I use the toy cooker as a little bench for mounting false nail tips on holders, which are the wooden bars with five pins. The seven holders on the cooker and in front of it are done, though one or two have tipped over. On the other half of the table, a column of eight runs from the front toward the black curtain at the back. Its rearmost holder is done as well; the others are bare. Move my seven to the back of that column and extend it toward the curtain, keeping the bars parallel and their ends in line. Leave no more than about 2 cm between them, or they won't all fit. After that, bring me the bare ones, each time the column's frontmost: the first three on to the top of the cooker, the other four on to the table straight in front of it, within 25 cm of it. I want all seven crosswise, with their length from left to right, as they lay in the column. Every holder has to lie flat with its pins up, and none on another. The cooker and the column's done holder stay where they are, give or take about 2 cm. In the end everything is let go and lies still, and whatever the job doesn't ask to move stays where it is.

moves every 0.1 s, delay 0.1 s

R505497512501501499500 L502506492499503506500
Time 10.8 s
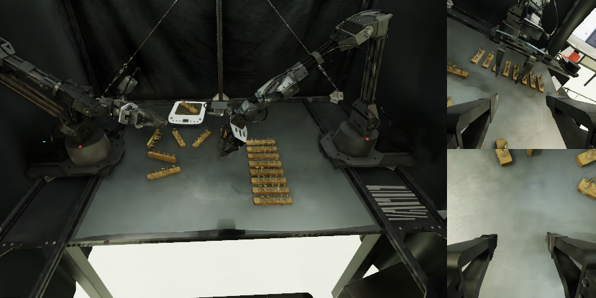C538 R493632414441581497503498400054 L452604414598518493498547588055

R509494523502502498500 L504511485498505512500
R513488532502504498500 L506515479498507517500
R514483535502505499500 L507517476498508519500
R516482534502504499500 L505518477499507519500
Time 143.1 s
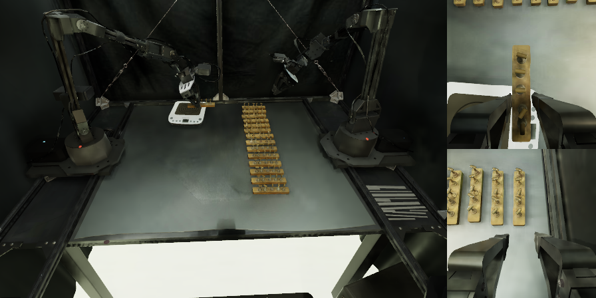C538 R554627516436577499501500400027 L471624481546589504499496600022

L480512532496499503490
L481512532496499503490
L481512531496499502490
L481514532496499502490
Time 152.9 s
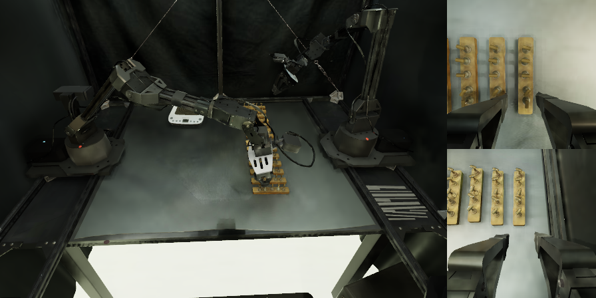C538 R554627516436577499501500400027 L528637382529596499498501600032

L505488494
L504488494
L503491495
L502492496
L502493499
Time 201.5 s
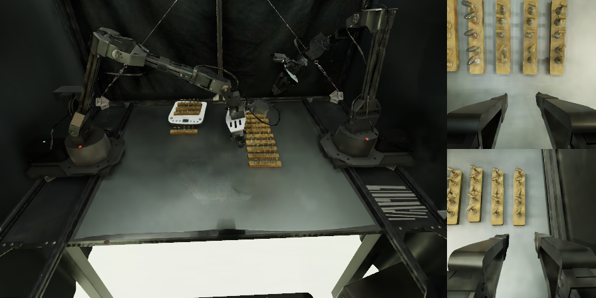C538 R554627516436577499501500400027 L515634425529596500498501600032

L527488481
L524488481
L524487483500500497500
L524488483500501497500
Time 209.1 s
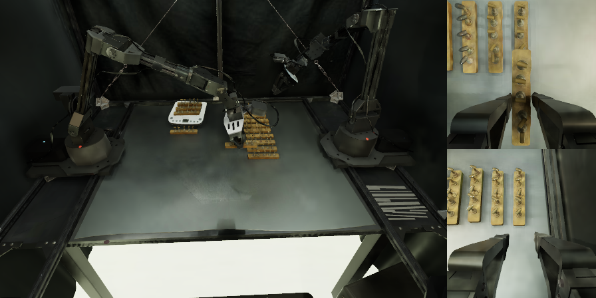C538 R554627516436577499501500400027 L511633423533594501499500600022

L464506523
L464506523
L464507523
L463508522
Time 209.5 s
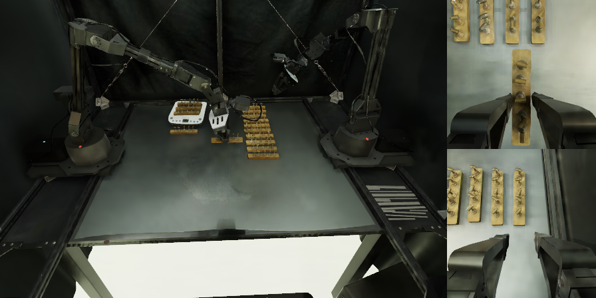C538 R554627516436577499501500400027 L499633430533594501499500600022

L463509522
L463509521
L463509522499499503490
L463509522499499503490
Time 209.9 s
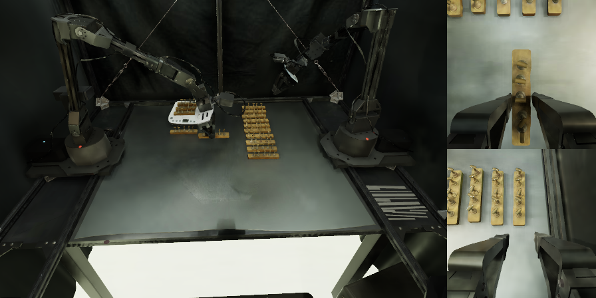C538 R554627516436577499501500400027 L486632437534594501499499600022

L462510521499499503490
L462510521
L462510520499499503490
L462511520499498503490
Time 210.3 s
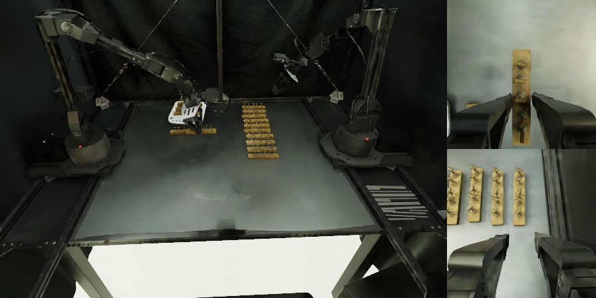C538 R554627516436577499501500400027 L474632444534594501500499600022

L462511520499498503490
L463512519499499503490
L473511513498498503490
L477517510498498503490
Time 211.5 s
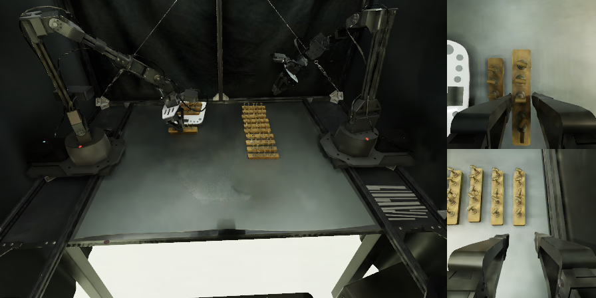C538 R554627516436577499501500400027 L457638454535594502500497600022

L493523499497498505490
L493523499497499505490
L493519499498499504490
L493516498498499504490
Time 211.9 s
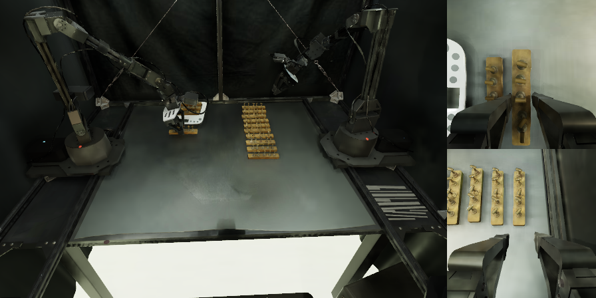C538 R554627516436577499501500400027 L457640454535594502500497600022

L493515498497499504490
L494514498497499504490
L493515498497499504490
L493515499497499505490
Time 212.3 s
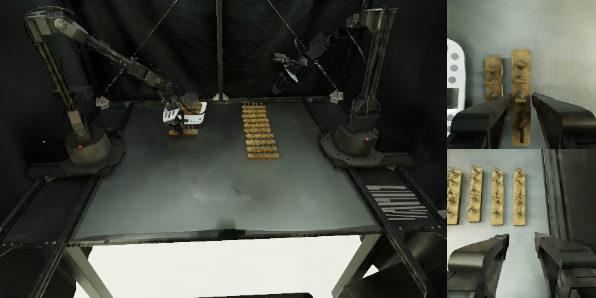C538 R554627516436577499501500400027 L456641454535594502500498600022

L495510499498499503490
L497506499
L498503500
L499502500
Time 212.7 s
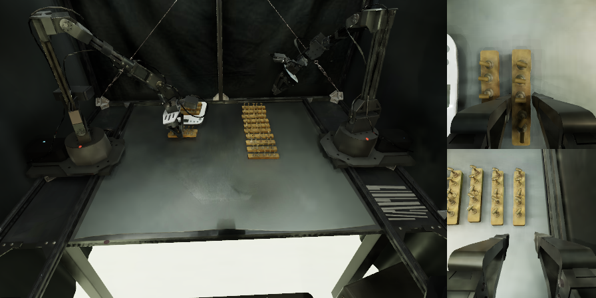C538 R554627516436577499501500400027 L455644453532595501499500600022

hold
hold
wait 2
L500503500
L501507500
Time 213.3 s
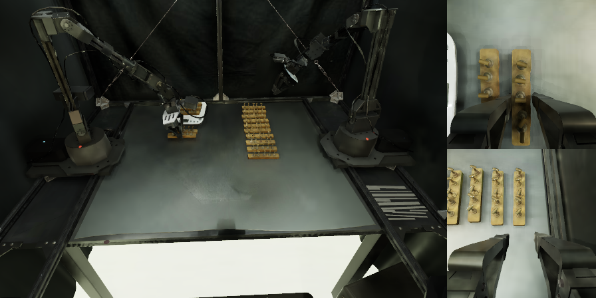C538 R554627516436577499501500400027 L455645453532595500499500600022

L500507499
L500504499
L500501499500500501514
L500501499500500501505
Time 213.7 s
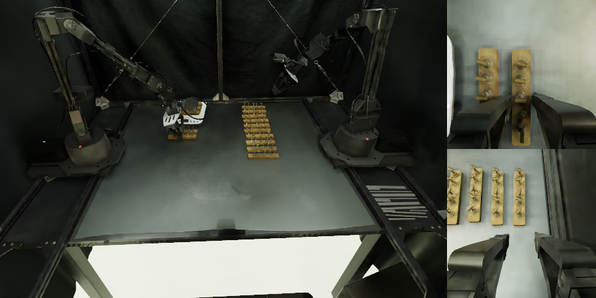C538 R554627516436577499501500400027 L455646453532595501498500600022

L500486499
L501472499
L511462497
L520461495
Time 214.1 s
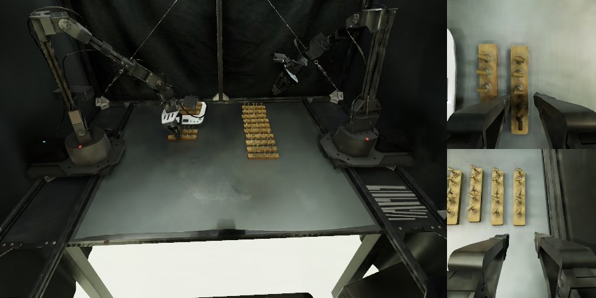C538 R554627516436577499501500400027 L454642453529596500498501600027

L530472490501502498500
L537481487501502498500
L540489485
L541493485
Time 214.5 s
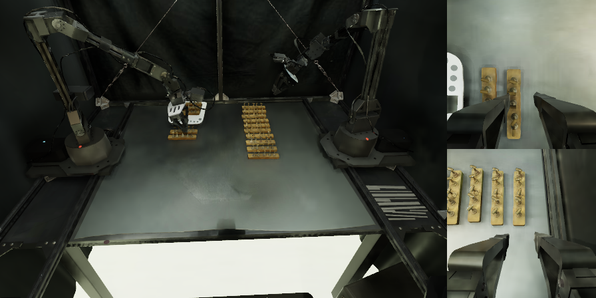C538 R554627516436577499501500400027 L462635450530595500498501600027

L541494485501501498506
L541494485501501498506
L541494484
L542494484
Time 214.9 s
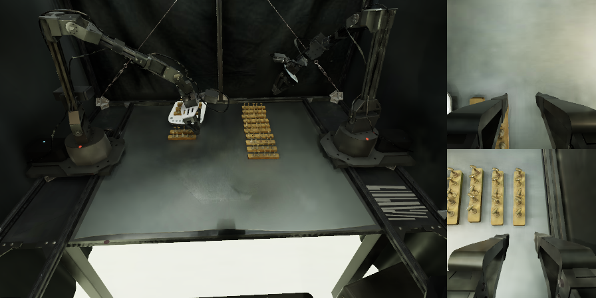C538 R554627516436577499501500400027 L475634445530595500498501600032

L542494484
L542493484
L541493483
L541491483
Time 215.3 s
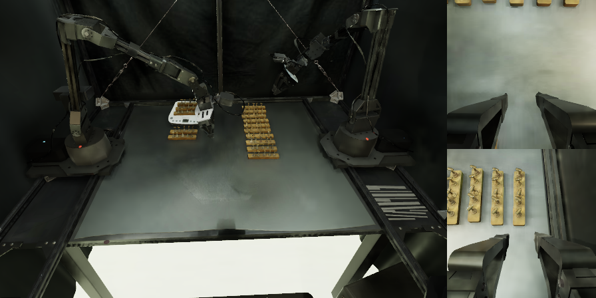C538 R554627516436577499501500400027 L488635441530595500498501600032

L542491483
L542491483
L542490483
L541489482
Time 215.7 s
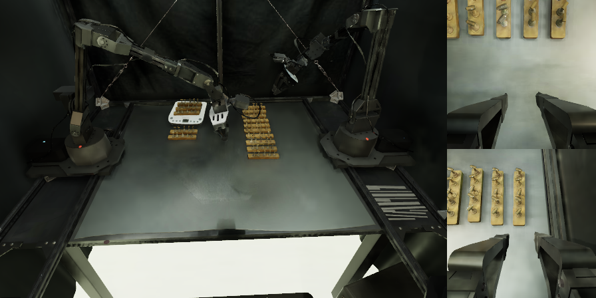C538 R554627516436577499501500400027 L500635436529596500498501600032

L541489482
L541488482
L542487481501501497500
L541487482501501497500
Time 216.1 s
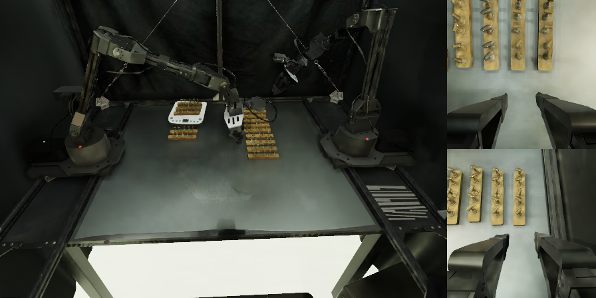C538 R554627516436577499501500400027 L513635431529596500498501600032

L529487487500501497500
L526488488500501497500
L526488489500500497500
L525488488501500497500
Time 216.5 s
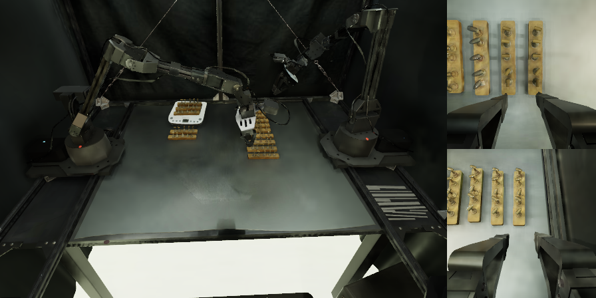C538 R554627516436577499501500400027 L522635428529596500499501600032

L522488487501501497500
L519488489501501497500
L517488491501501497500
L516487492500500496500
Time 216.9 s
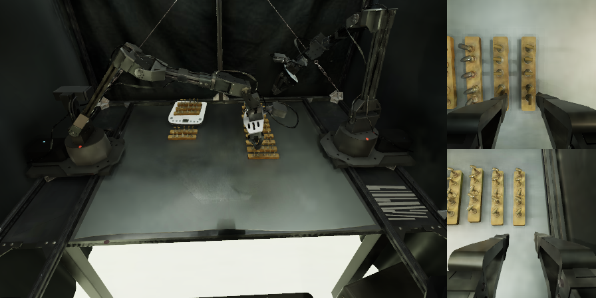C538 R554627516436577499501500400027 L528636425528596500499501600032

L512486494500500496500
L511487494500500496500
L511489493500500497500
L512490493501500497500
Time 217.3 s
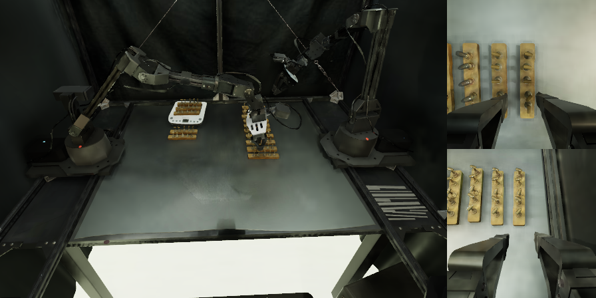C538 R554627516436577499501500400027 L530637425528596500499501600032

L511489492501501496500
L509486493500501496500
L508485494500501496500
L507484495500500496500
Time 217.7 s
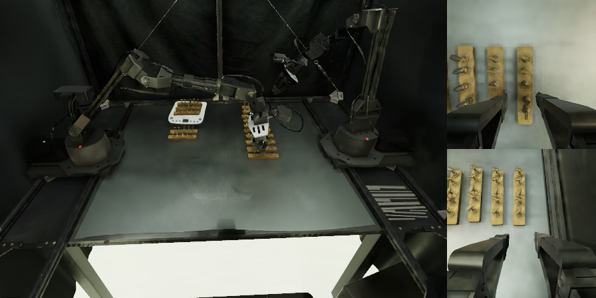C538 R554627516436577499501500400027 L532638424528596500499501600032

L507485496501500496500
L507485496501500497500
L507485495500501497500
L505487495
L503492498
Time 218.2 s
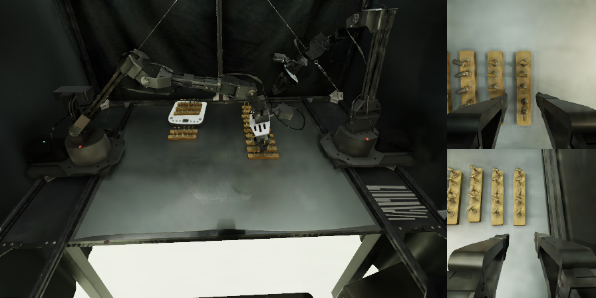C538 R554627516436577499501500400027 L533637424530595500499500600032

L502494499
L501495500
L501495500
L501495500
L501496500
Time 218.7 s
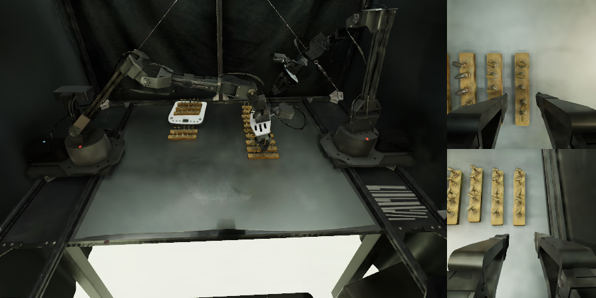C538 R554627516436577499501500400027 L533636423530595500500500600032

L500497500
L500497500
L500497500
hold
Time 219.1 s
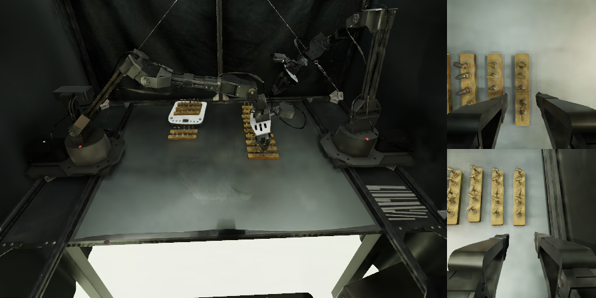C538 R554627516436577499501500400027 L533635423531595500500500600032

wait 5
L499502500
hold
hold
L499516500
L499531499
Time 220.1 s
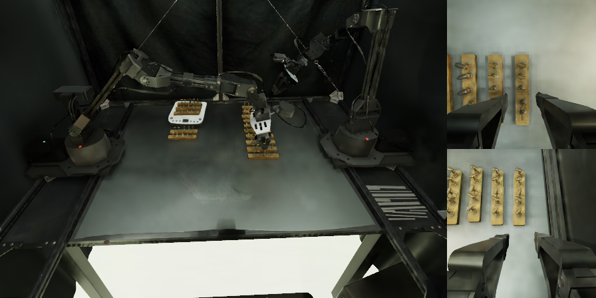C538 R554627516436577499501500400027 L534635423531595500500500600032

L499536499
L498538499
L497532501
L497525501
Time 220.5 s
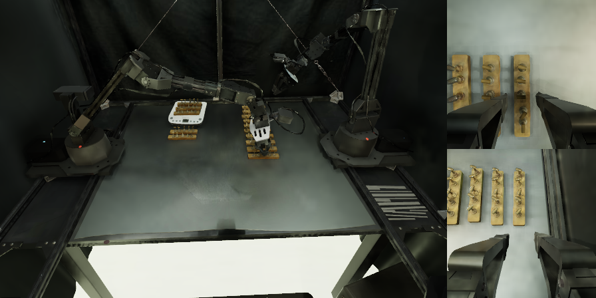C538 R554627516436577499501500400027 L534642423533594500500500600032

L497519501
L496517501
L496516501
L496515501
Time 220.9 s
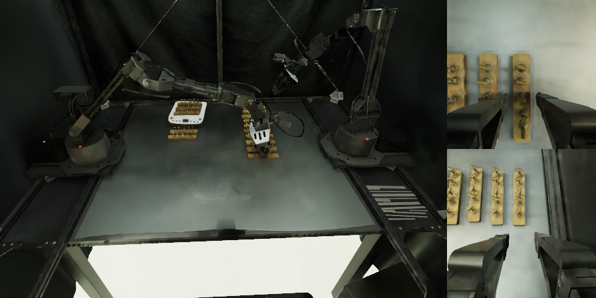C538 R554627516436577499501500400027 L534644423533594500500500600032

L496514501
L496514501
L497510501
L498507501
L499504500
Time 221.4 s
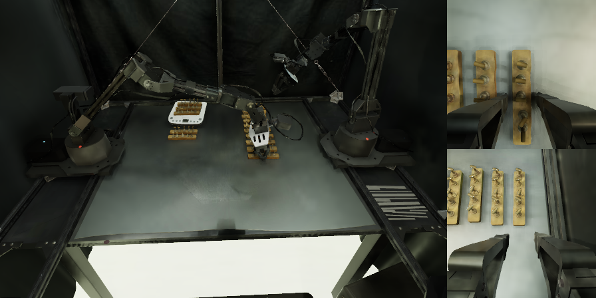C538 R554627516436577499501500400027 L534646423531595500500500600032

hold
L500502500500499500468
L500502500500499500468
L499502501501499500479
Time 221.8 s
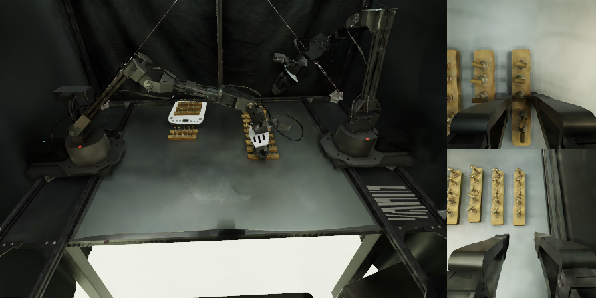C538 R554627516436577499501500400027 L534647423532595499500501600022

L499502501501499500479
L499502501500500500479
L499488501
L499474502
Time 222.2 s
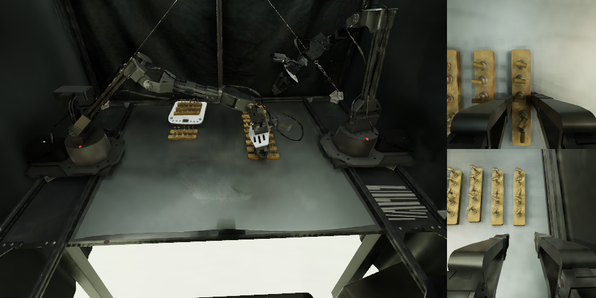C538 R554627516436577499501500400027 L534647423532595500499500600022

L499464502
L503455502
L507459502500499496490
L508468502500499495490
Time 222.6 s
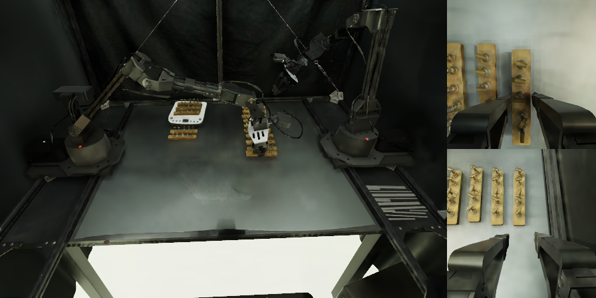C538 R554627516436577499501500400027 L531642423527596500499500600022

L507477502500499496490
L507478501500500496490
L507478501500500495490
L507480501500499495490
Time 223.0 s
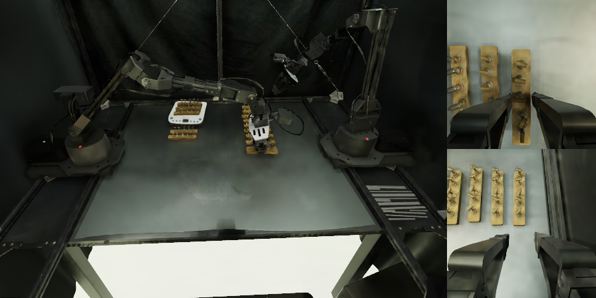C538 R554627516436577499501500400027 L532640423528596500499500600022

L505484501500499497490
L503491501
L501495501
L501498501
